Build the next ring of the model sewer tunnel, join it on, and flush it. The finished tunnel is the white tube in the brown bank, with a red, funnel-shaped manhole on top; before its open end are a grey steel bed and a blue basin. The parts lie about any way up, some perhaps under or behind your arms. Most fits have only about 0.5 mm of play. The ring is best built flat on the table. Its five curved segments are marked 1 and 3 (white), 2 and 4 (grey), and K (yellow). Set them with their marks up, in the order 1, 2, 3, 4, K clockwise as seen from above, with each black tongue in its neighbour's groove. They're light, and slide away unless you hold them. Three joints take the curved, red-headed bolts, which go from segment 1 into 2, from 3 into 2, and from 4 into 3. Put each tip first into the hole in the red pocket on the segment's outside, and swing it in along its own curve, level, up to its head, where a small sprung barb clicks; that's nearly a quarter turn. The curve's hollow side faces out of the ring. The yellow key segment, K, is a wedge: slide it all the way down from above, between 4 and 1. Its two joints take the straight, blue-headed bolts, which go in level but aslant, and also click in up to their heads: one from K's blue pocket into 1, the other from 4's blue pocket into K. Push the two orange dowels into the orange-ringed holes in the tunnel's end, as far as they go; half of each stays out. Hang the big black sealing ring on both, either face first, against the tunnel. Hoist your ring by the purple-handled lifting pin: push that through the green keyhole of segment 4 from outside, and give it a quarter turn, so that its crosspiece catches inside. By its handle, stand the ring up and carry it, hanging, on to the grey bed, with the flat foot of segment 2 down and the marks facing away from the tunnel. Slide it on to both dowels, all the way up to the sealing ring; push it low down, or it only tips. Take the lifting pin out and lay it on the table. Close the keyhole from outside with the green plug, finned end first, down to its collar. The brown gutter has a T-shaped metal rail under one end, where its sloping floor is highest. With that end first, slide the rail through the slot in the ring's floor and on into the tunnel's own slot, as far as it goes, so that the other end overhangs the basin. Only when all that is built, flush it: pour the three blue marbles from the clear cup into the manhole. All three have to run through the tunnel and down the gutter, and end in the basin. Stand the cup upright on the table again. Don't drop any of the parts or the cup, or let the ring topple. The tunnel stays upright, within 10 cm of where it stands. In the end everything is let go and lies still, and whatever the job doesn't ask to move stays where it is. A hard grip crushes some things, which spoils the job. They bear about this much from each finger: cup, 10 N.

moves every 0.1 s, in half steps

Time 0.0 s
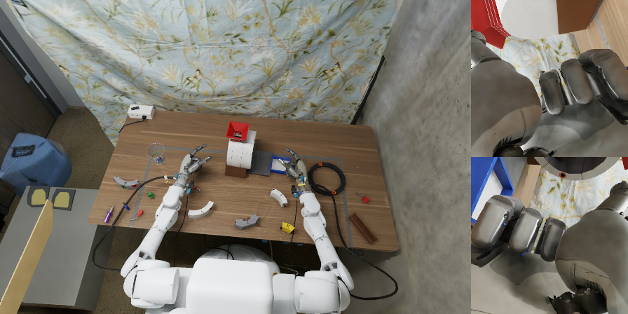C557 R560799441413490549457464417095e592775295 L469794441595489531476540588095e415775304

R507504482498502494500 L492498494500500508500
R514508465493504490500 L485498489499502516500
R523516443489506485490 L477496483499502524500
R526520430489508481490 L471496480500502528500
R524520429489508481500 L473496480501502526500
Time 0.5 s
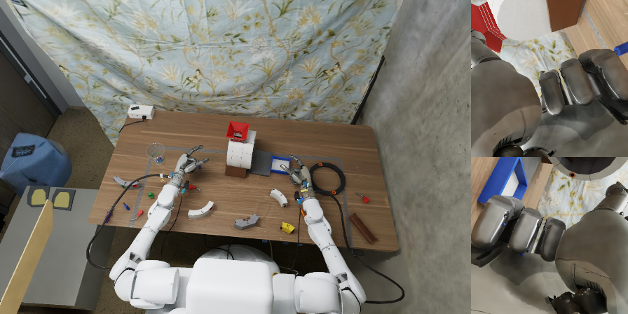C557 R564800431416503554449464422086e600773283 L465794439595505530470536588095e406771301

R522522427487508481494 L473496480499502526500
R524520425487506479493 L473498478500502528500
R524518429489506481500 L473494478500502528500
R524520429487508481494 L473494480499500526500
R524522427487508481493 L473496480500502528500
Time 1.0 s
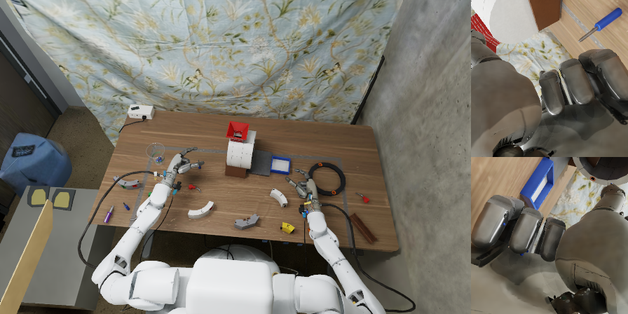C557 R570804415422522559437466430073e609765268 L458793434592528529463529589095e395764297

R522518429489506481500 L475496479499502526500
R524520429487506481494 L473496480499502526500
R524520427487508479494 L473496478500502528500
R522518429487508481500 L473496480500502528500
R520520429487506481494 L475496479500502528500
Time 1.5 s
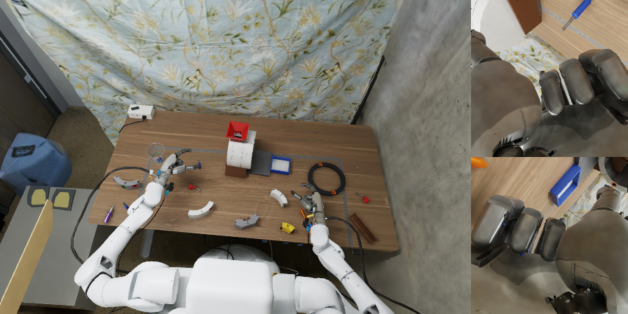C557 R577808399432540561427471438062e616755257 L451792430583549528459520589095e386754294

R524518427487506481493 L475496477500502528500
R522518429487506481500 L475496477499502526500
R522518429487508481494 L475496479500502528500
R524518429487508481494 L473498480500502528500
R522518431489506481500 L475496479499502526500
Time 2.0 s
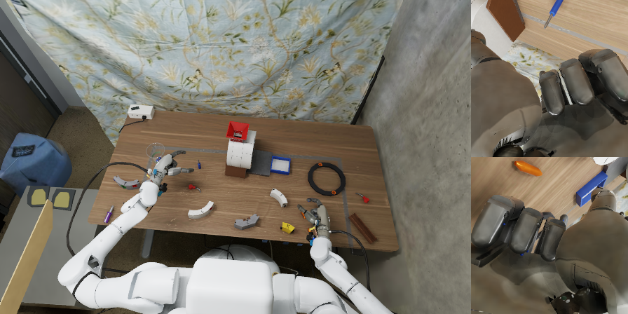C557 R583812382445557561419478446050e618746248 L444791425570567527456510589095e380743292

R522518429489506481494 L475496479500502528500
R522520427487508481493e487486451 L475496477500502530500e489474485
R522518431487508483500e479496447 L477496479500502528500e493488480
R524516431487510483494 L477496477499502524500
R526516428487510481494 L477498477499502526500
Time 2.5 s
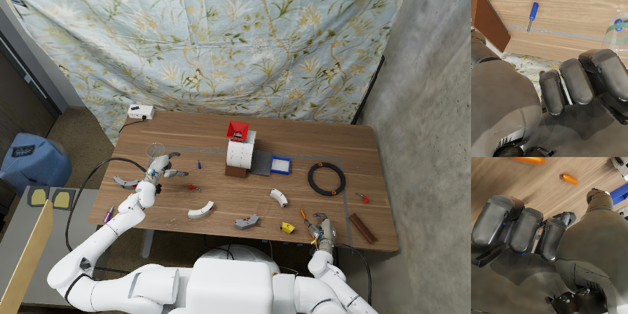C557 R589816366460571558412488454037e616742238 L438790420552582526456499590095e377735289

R522516431489508483500e473498449 L475498479499502526500e495488484
R522518431489508483493e463504444 L477498479499502526500e499502480
R526522426487512483493 L477498477497500524500
R522520429487510485500 L479496479499502524500
R508512458492504492500e470504464 L473496476500502532500e497488484
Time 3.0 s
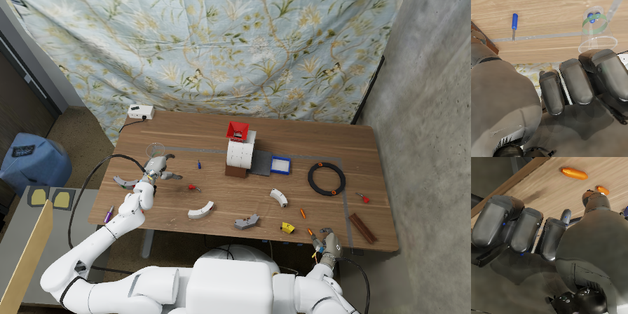C557 R595819351476581553408498460028e611741229 L431789416530592526459488591095e375731286

R499506482e466514468 L464498470498502538500e497492482
R500504494 L483500477497500520500
L485500481499502518500
Re479514487 L479500481499502522500e499498490
Re475516483 L479498481497502524500e499504488
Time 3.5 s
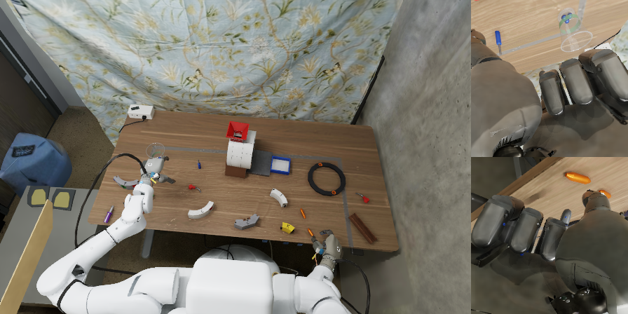C557 R595819350476582552408498460028e606743224 L424788412508596525464480591095e375729284

L491502484497500512500
L493500488498500508500
L489502489501500510500
Re479512487 L487500489501500514500e501512490
Re477512487 L489502489499502514500e503516490
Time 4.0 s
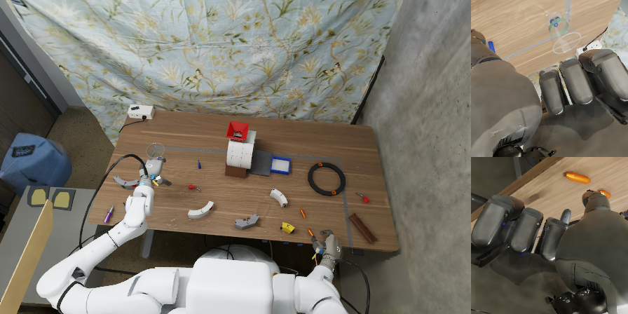C557 R595819350476582552408498461028e603744223 L421787409497597525467475591095e375730282

L493504488498500508500
L491500490499500510500
L493502490498500508500
L498500496e504516492
Le504520492
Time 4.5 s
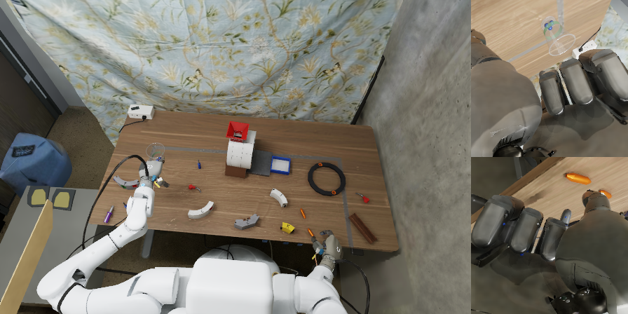C557 R595820350476582552408498461028e602745222 L419787408491597524469474591095e375731281

L504504498
hold
hold
hold
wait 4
R498512504500502500500
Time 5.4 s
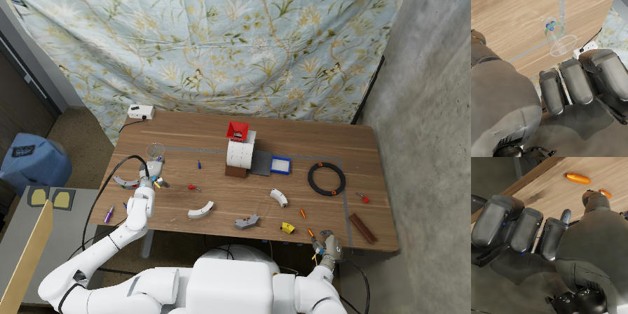C557 R595820350476582552408498461028e601746222 L420787407491597524469474591095e375732281

R496524508
R497538512500506500500
R497540514500506500500e475542513
R495536514
R496522508
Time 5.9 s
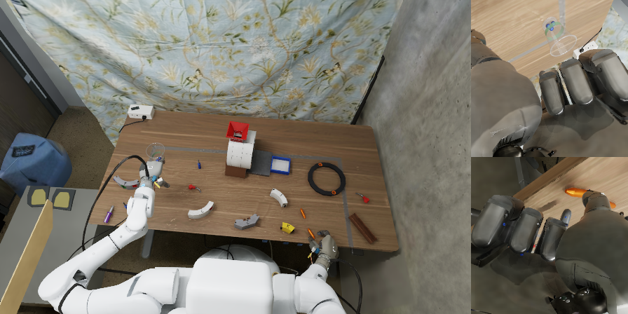C557 R594828352478582553407498464028e598753225 L420787407491597524469474591095e375732281

R498518506500502500500
R498516506e482520503
R498518506e480518501
R498518506
R500512504
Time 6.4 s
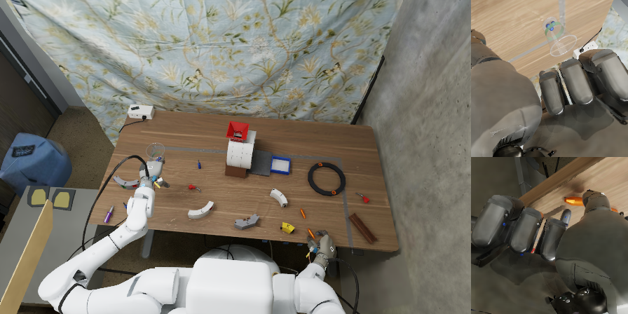C557 R594831354478582553406498465028e595756226 L420787407491597524469474591095e375732281

R498510504
R498512504
R498514504
R500508502
R502506500e490506499
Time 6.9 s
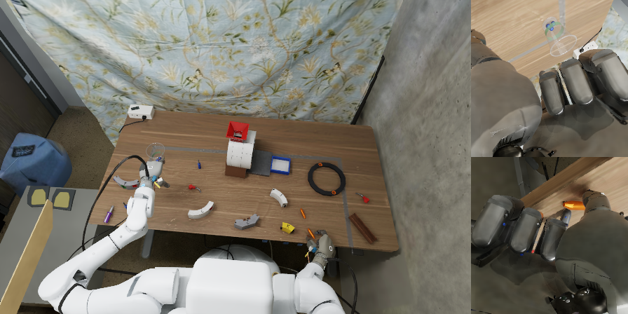C557 R593833355478582553407498465028e595758227 L420787407491597524469474591095e375732281

R502504498500502500473
R502506498500502500473
R504506496500502500495
R504506496498500500495
R502506496498500500495
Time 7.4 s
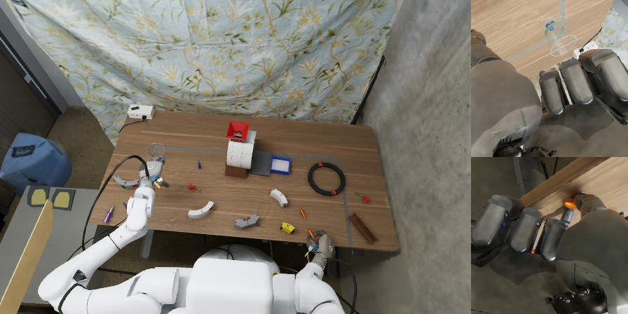C557 R593833355478581554406498465009e593758226 L420787407491597524469474591095e375732281

R502504498
R502504498
R502504498
R502504498
R500504498
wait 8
R500488498
R500476498
R489462523500494500495
R481448553504488500495
R476448579506484500495
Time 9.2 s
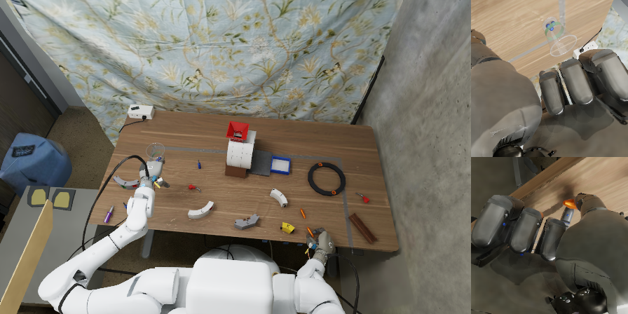C557 R591830358475583550408496461009e596759229 L420787407491597524469474591095e375732281

R475458588506484498495
R473464590506484498495
R478470563508488500495
R479472561506488500495
R474476568504486500495
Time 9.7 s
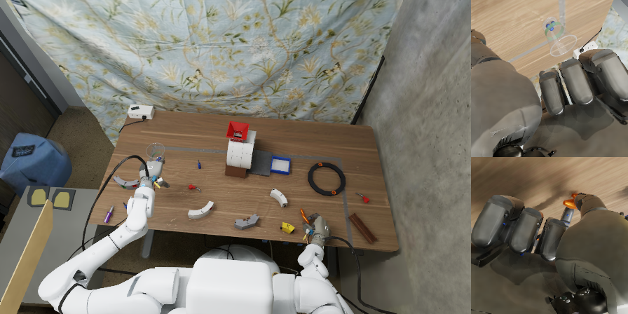C557 R587826373470583547413496451009e602762241 L420787407491597524469474591095e375732281

R471468584506482498495
R479472561506488498495
R481472561506488500495
R474476568504486500495
R473468582506482500495
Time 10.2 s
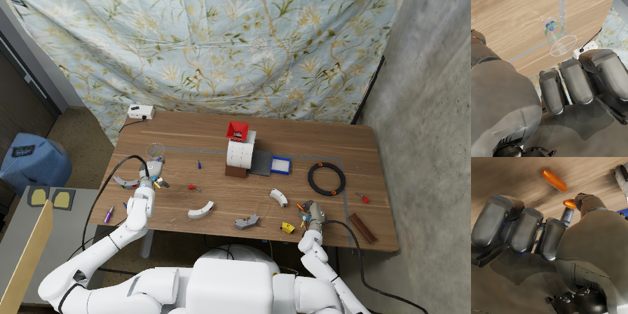C557 R582823387465583543419496442009e606765255 L420787407491597524469474591095e375732281

R479470561506488500495
R479472561506488498495
R472474568504486498495
R471468582504482500495
R477468561506488500495
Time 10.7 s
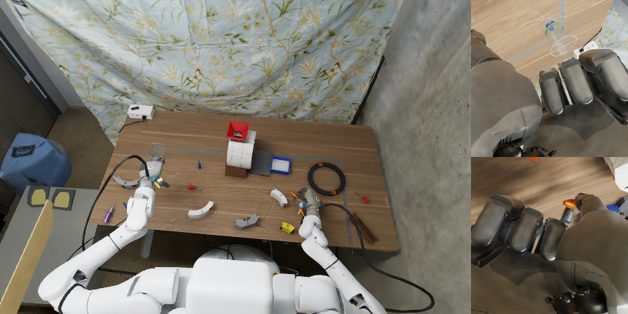C557 R577821401461583539426496433009e609765268 L420787407491597524469474591095e375732281

R479470561506488498495
R472474568504484500495
R471468582506482500495
R481468561508488498495
R479470559506488498495
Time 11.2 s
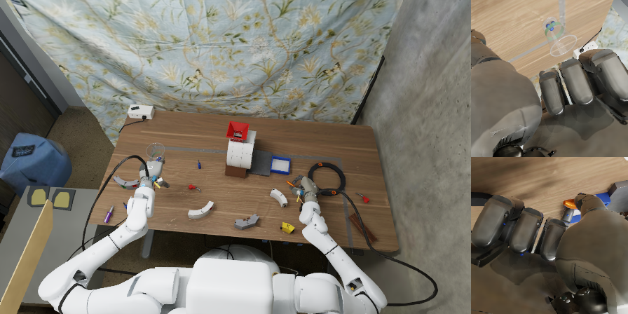C557 R572818414457583535433497426009e611764280 L420787407491597524469474591095e375732281

R472474566504486500495
R470468580506484500495
R477470559506488500495
R475470559504488500495
R470472568504484498495
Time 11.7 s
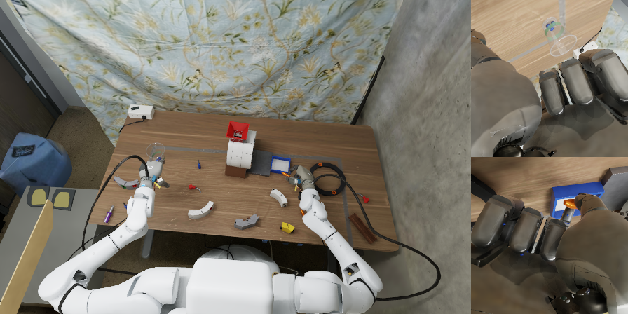C557 R568816428454583530441496419009e610763292 L420787407491597524469474591095e375732281

R466466580506482498495
R475470557506488500495
R475472557506488500495
R470476566504484500495
R464470578504482500495
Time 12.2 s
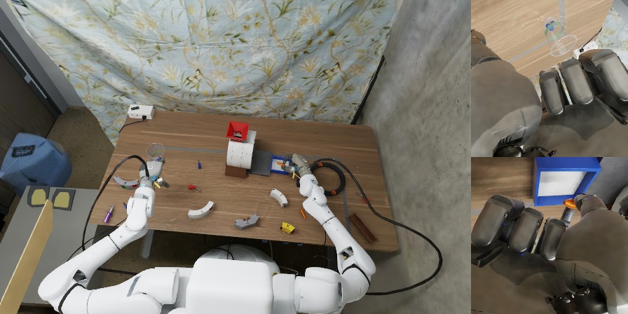C557 R563814442451583524451496413009e606761306 L420787407491597524469474591095e375732281

R475468557506488500495
R475470557506488500495
R470476566504484500495
R464470578504482500495
R473468558504488500495
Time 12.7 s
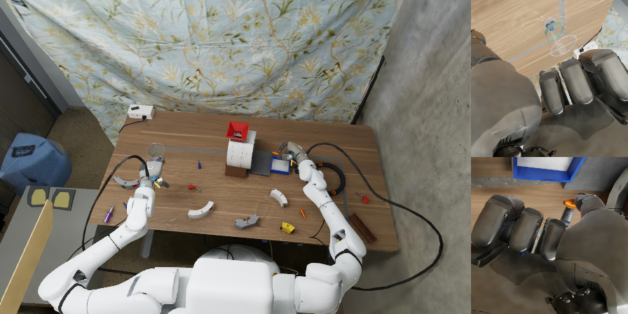C557 R558811456448583519460496408009e600757320 L420787407491597524469474591095e375732281

R473470556504488498495
R468474564504484498495
R464472574504484500496
R475470553504490500496
R470474542504492500496
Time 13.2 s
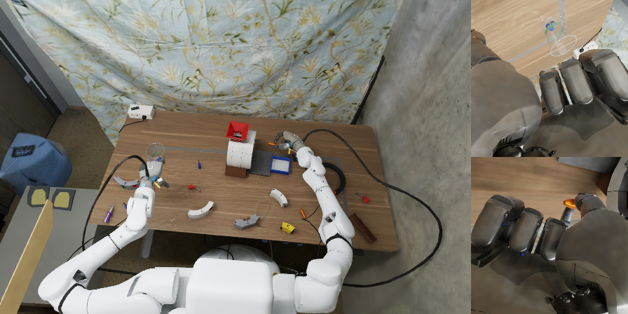C557 R554808468447583515468496405009e591751333 L420787407491597524469474591095e375732281

R464480536504490500496
R460482534504490500496
R468480528504494498496
R471484518
R471486512
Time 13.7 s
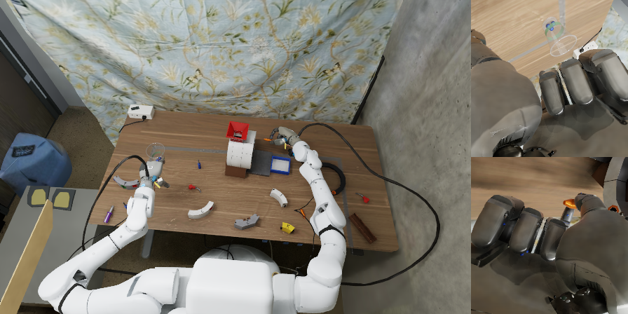C557 R548807474446583513472497404008e584746340 L420787407491597524469474591095e375732281

R472490508
R474488507
R474488507
R474488507
R476488505
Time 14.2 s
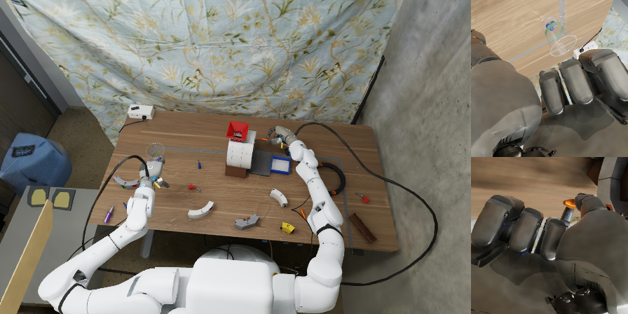C557 R544807475447584513471496404008e582746341 L420787407491597524469474591095e375732281

R482490505
R486488505
R488488505
R488488505
R488488503
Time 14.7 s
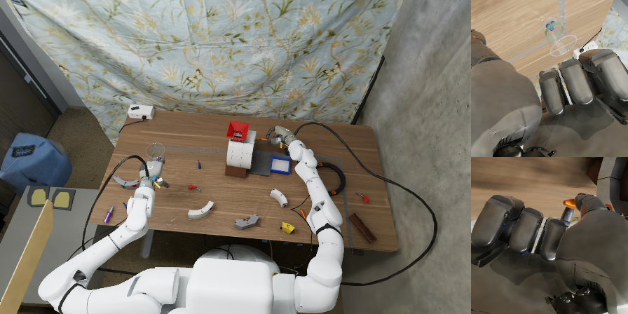C557 R544807475447584513471497404008e581746341 L420787407491597524469474591095e375732281

R488488503
R492492502
R498496502
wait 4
R496500500
R494500500
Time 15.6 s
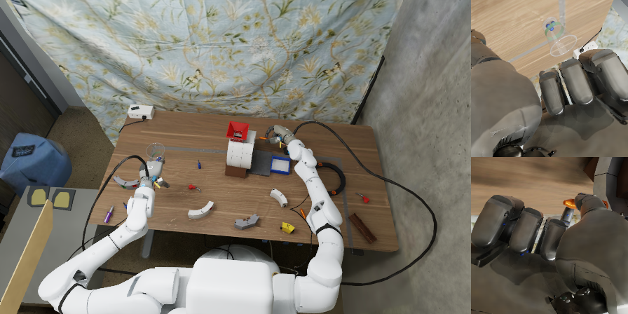C557 R542805475447583514473498404008e581746342 L420787407491597524469474591095e375732281

R488500501
R486500503
R484500503
R486500503
R490500503
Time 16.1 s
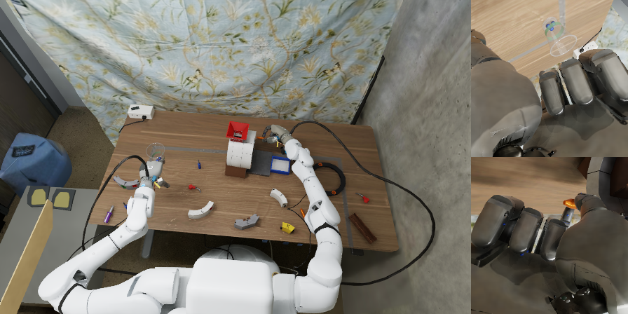C557 R539805476447583513473498404008e579746342 L420787407491597524469474591095e375732281

R490502503
R492502502
R492502502
R492502502
R490500503
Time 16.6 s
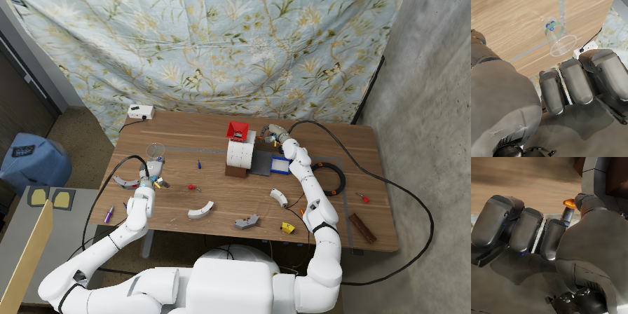C557 R536805476447583514473498404008e577745343 L420787407491597524469474591095e375732281

R488502503
R482502503
R478502503
R474502501
R478502499
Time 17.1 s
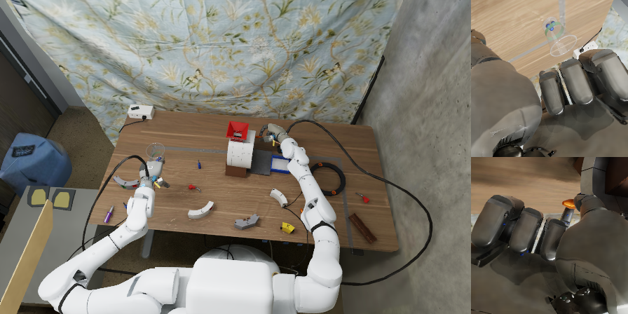C557 R535805477447584514472498404008e575745344 L420787407491597524469474591095e375732281

R476502499
R476504499
R478504499
R492502498
R494502496
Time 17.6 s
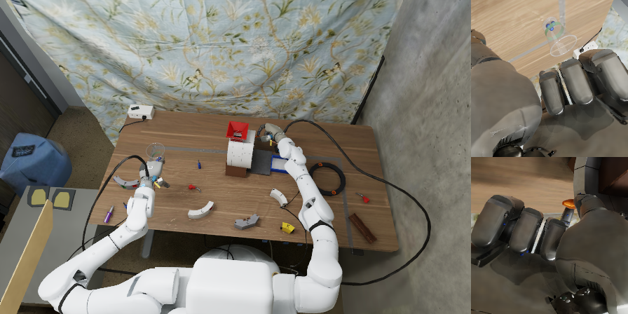C557 R532805478447584514472499404008e574745344 L420787407491597524469474591095e375732281

R496502496
R496502496
R496502498
R496502498
R496502498
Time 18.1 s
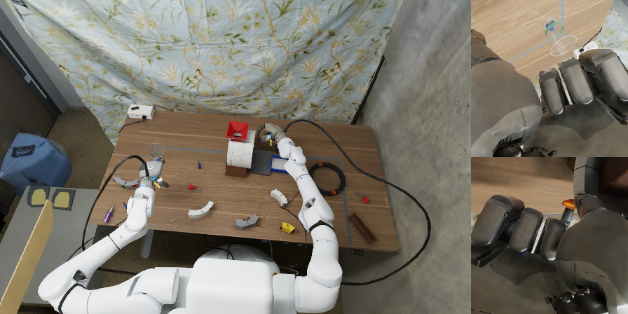C557 R532805478447584514472499404008e574745344 L420787407491597524469474591095e375732281

R496502496
R498502498
hold
hold
hold
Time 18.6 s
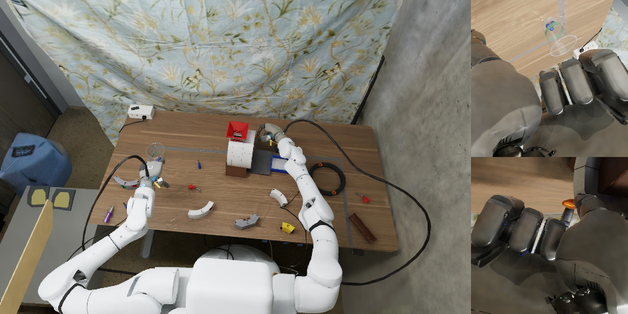C557 R532805478447584514472499404008e574745344 L420787407491597524469474591095e375732281

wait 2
R500502500
R500502500500500500523
R500502500500500500523
R500502500500500500514
R504500502
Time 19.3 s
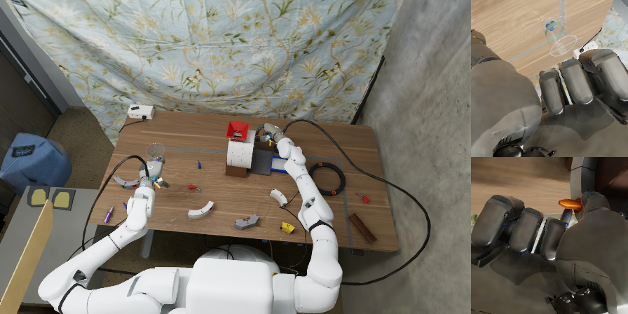C557 R531805478447583514473498404023e573744344 L420787407491597524469474591095e375732281

R508502502
R506500502
R506500502
R510500499
R514498499
R524496497
R532496496
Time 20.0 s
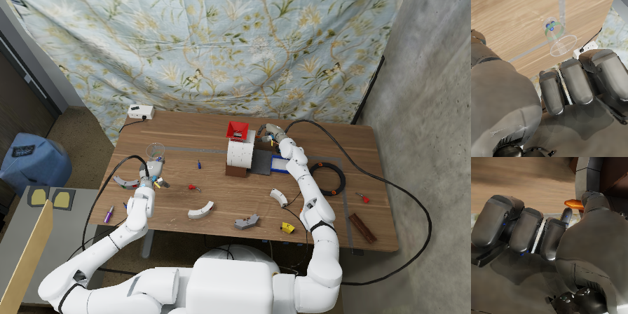C557 R534805477447584514473499404023e575745344 L420787407491597524469474591095e375732281

R526498497
R522498497500500500505
R518496497500500500505
R520496497
R518496497
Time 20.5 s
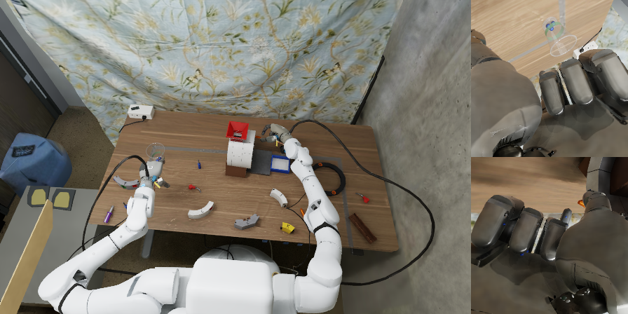C557 R539804476447584514473499404027e579745343 L420787407491597524469474591095e375732281

R516498497
R518498497
R516496497
R512498499
R506498500
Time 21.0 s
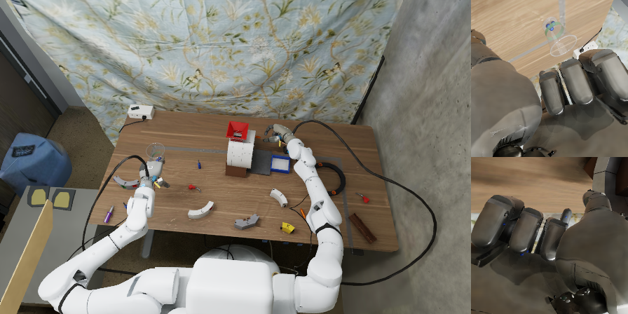C557 R542804476447584514472499404027e581746341 L420787407491597524469474591095e375732281

hold
hold
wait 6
R507502482500506500500
R516506463500510500500
R525516443500516500500
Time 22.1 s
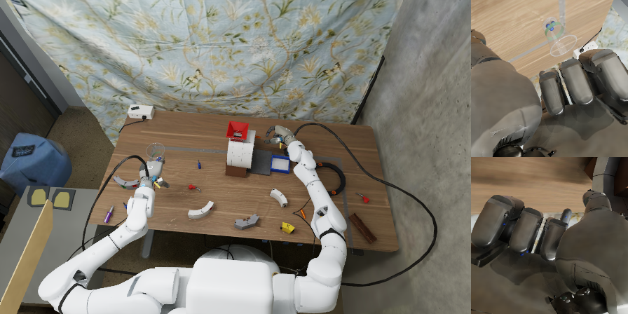C557 R544804472448584517467499406027e586750336 L420787407491597524469474591095e375732281

R530520430500520500500
R526518428500518502500
R526518428500518502500
R530518428500520500500
R528518428500518500500
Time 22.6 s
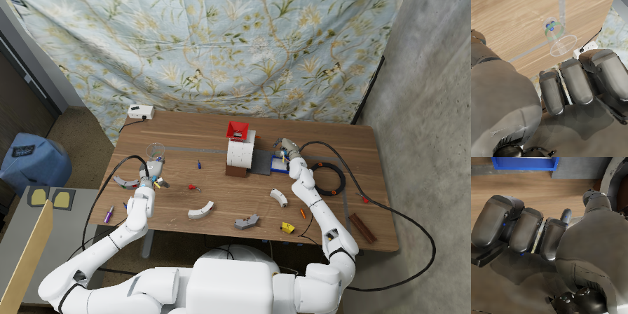C557 R552806456451583526451499413027e596761319 L420787407491597524469474591095e375732281

R526518428498518502500
R530518428498520502500
R528516430500520500500
R526516430500520500500
R526516428500520500500
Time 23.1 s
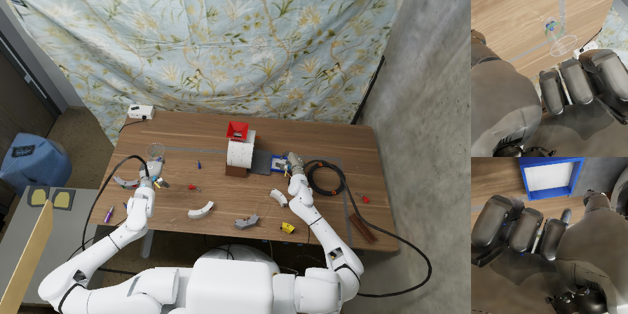C557 R559809440456583535437499422028e599767304 L420787407491597524469474591095e375732281

R528516430500520500500
R528516430500520500500
R530516428500520500500
R526516430498518502500
R526518430498520502500
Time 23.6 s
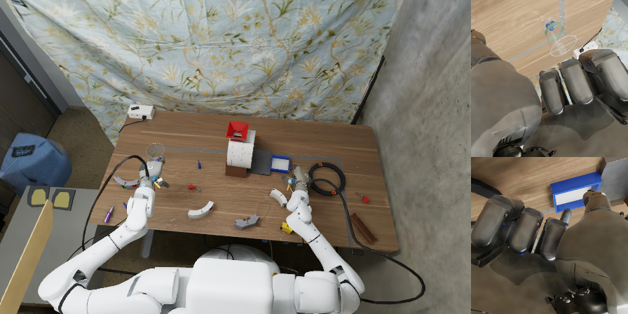C557 R567812423462583542425499434028e598773290 L420787407491597524469474591095e375732281

R528514430500520502500
R524514431500520502500
R526516430500520500500
R526516428500520502500
R526518430498520502500
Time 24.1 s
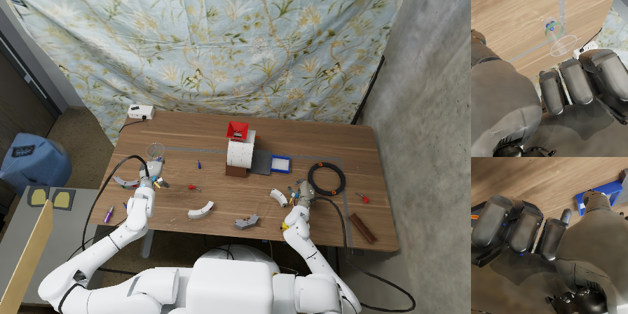C557 R574814407470582548415499448028e593777275 L420787407491597524469474591095e375732281

R528518430498520502500
R528514430500522502500
R528516430500520500500
R526518428498520502500
R528516428498522502500
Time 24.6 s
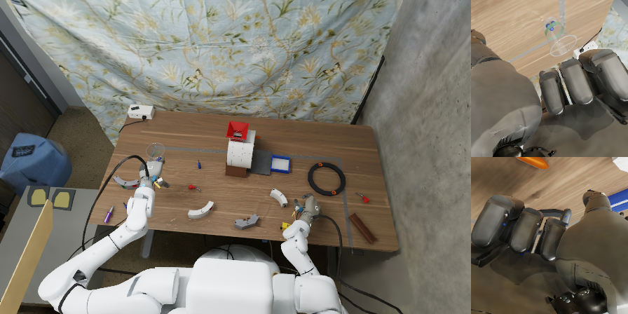C557 R581817392478582553407499464028e586779262 L420787407491597524469474591095e375732281

R526514434498520502500
R515512455498512500500
R516510463500510500500
R516506467500510500500e464502466
R514506467500510500500e462502468
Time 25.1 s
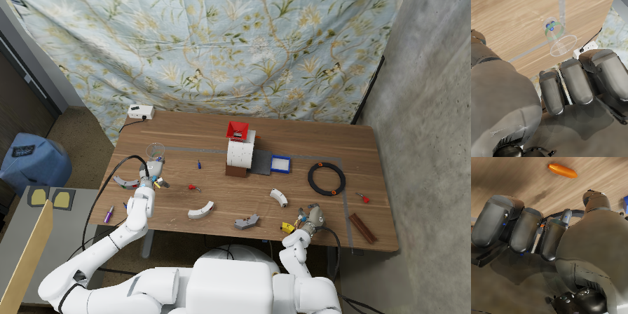C557 R585819381484582555404499474028e579780252 L420787407491597524469474591095e375732281

R506508472500508502500
R507506478500508502500
R509502481500506500500
R507502486500506500500
R509502485
